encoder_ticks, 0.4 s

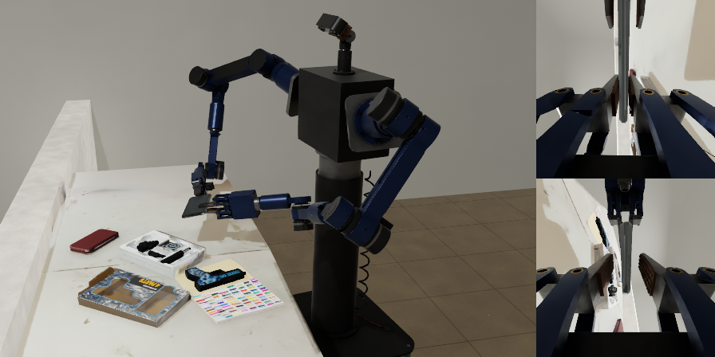R joints -60 41 -85 -139 63 110, 396 -188 116, 28 96 3, 19 -9 98, 34. L joints 49 88 -84 52 60 -23, 405 -84 122, 78 -60 -20, -19 8 -98, 10. Torso joints 60. Base. Head -8 55. Camera 854 1592 853, -35 -87 -34, -93 37 0
1371,2510,1083,466,2765,3305,34,2608,3045,1092,2639,2731,1782,10,60,0,0,2048,1958,2673

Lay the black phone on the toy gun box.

1314,2431,1106,428,2885,3334,53,2609,3047,1089,2604,2781,1788,0,60,0,0,2048,1958,2673
